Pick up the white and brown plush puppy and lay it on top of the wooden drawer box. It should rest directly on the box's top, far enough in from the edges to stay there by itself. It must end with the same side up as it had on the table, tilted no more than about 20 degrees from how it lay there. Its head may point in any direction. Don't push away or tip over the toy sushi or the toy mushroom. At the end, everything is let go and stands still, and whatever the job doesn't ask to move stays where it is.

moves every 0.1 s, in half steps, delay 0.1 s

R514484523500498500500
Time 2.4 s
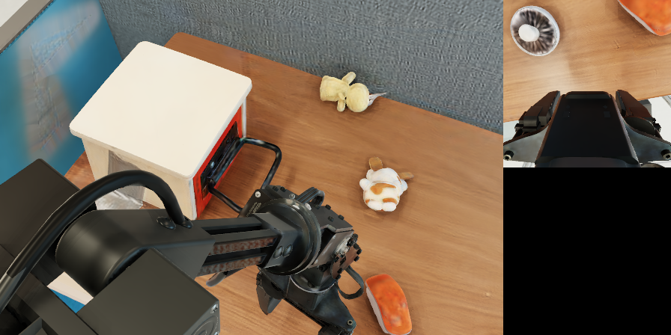C554 R511646307495600498421497561056

R523468544500496500500
R540454573502494496500
R549450590500492498500
R554458601500490498500
R556472605500490498500
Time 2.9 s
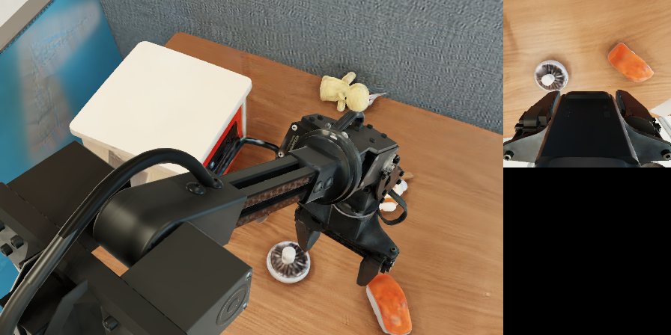C554 R522635322498600500418499557056

R556492607500492498500
R556504607500492498500
R541526588500492500500
R529542569498492502500
R507544533496496504500
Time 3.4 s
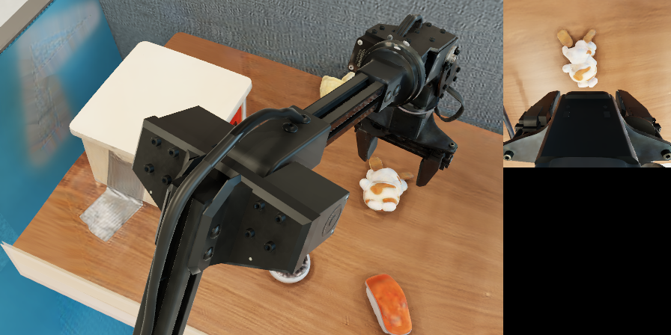C554 R538634346502600502415501552056

R493538511
R488520503
R490508503
R490504503
R490504503
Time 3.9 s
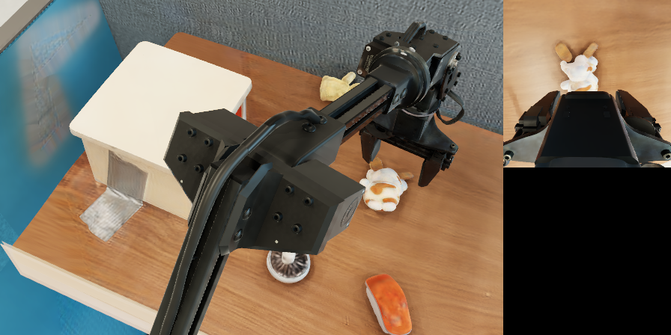C554 R540639349501600501414501551056

R490504503
R490504503
R492502503
R494502500
R496502500
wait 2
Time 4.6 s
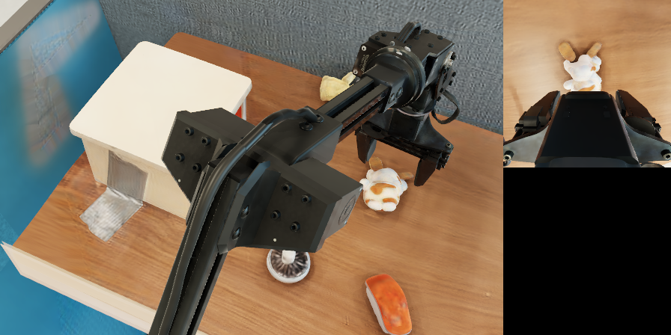C554 R539639349501600501414501550056

hold
R492526499
R484552501502498500500
R486564497
R492562497
R498546498
R500534498
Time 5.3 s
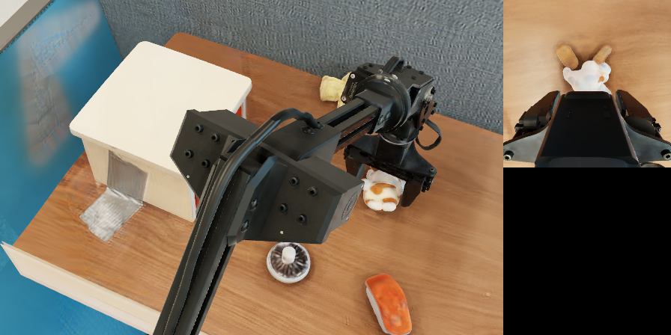C554 R537651349502600502413501549056

R498518500
R498508500
R500504500500500500460
R500502500500500500460
R500502502500500500460
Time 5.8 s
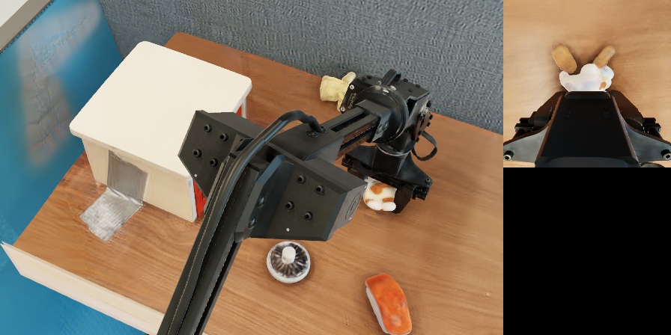C554 R537655349502600501413501549041

R500502500500500500461
R500500500500500500462
R500500500500500500462
R502482502
R502460504
R502432502
R502412502
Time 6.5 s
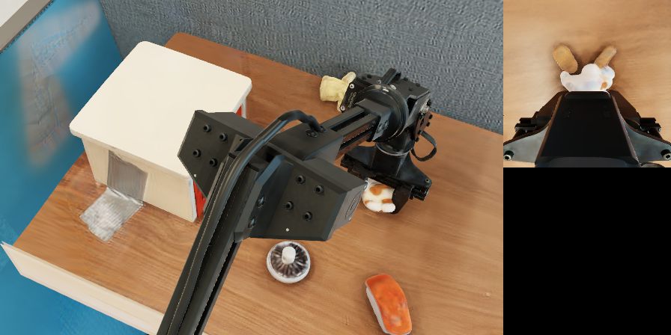C554 R536653348500600499413501549039

R505432506
R504468506
R504488500
R502490500
R502492500
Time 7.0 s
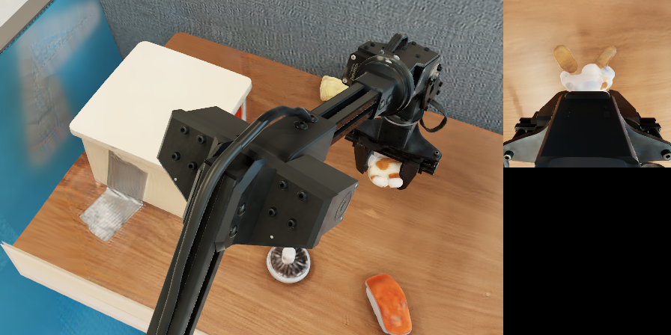C554 R537643349501600501413501549039

R502492500
R502494500
hold
hold
hold
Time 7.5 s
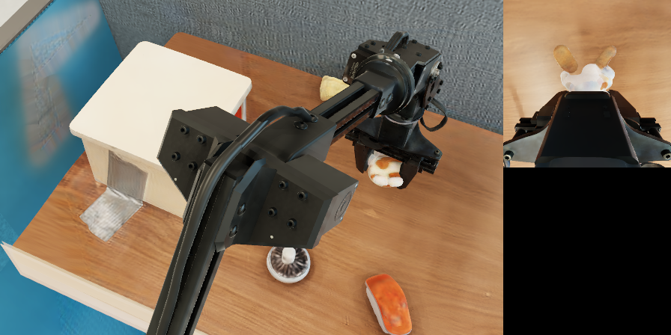C554 R537642349501600501413501549039

R478482504
R455466508
R427446514
R404434516
R396432516
R396432516500498500490
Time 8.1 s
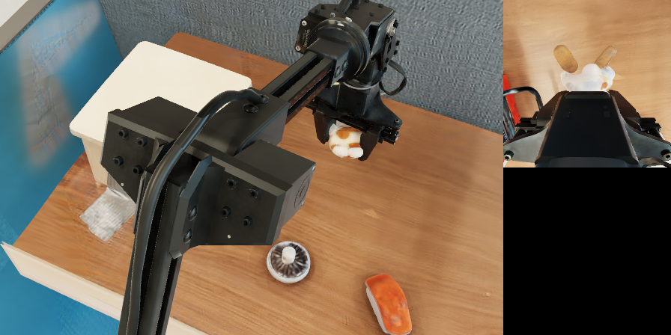C554 R523631353501600502414500551039

R392444515
R388456517
R382474517498494498490
R378488516498494498490
R376502514
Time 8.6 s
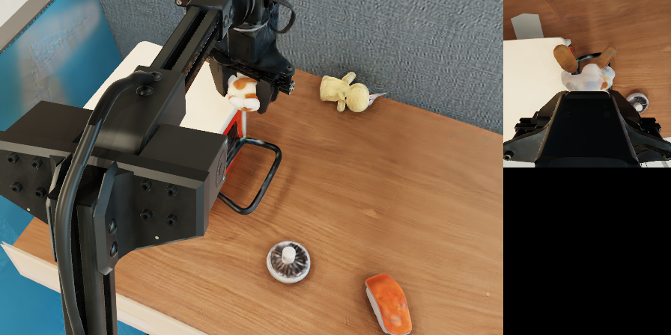C554 R496620358500600502415499552039

R378512514
R415530511
R449548506
R480546502
R496540496
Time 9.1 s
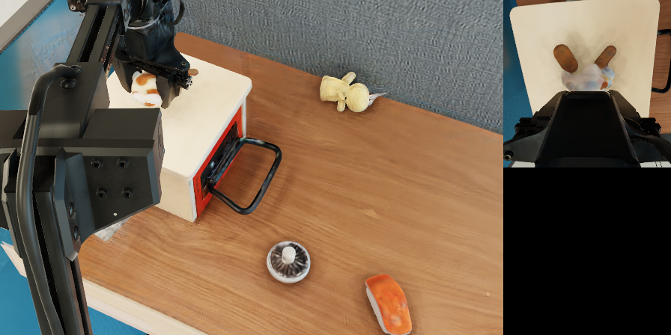C554 R474624361500600502413499549039

R500526498
R502520498
R502514498
R502510498
R502508498
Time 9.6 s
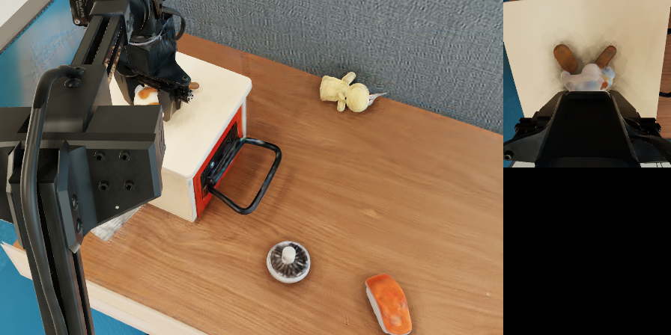C554 R474628361500600502413499550039

R502508498
R502508500
R500506498
hold
hold
hold
